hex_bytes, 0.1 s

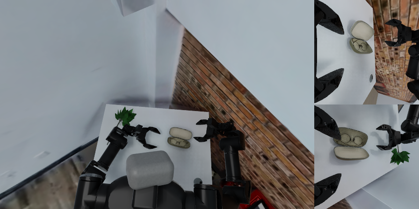R 272 1197 381, -68 71 19, 26 0 96, 92. L 38 1262 328, 91 34 -22, -24 0 -97, 92. Camera 1309, 1 90 44, 100 -2 0

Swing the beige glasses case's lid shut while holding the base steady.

7F78097F98017F47FF0007FA802805800800800000
